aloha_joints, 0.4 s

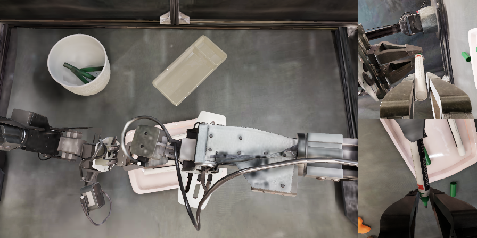R joints -7 15 1 0 76 8, 53 -59 129, -2 -6 -100, 97 -26 0, 8. L joints 24 26 52 33 -81 94, 63 19 125, -17 -99 2, 17 -4 -99, 12. Camera -3 -5 703, 25 -1 -97, 1 -100 1
[0.415, 0.459, 0.910, 0.576, -1.415, 1.639, 0.19, -0.124, 0.261, 0.022, 0.007, 1.326, 0.146, 0.13]

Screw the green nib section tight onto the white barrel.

[0.418, 0.462, 0.902, 0.570, -1.413, 1.630, 0.00, -0.122, 0.237, 0.057, 0.007, 1.308, 0.144, 0.00]
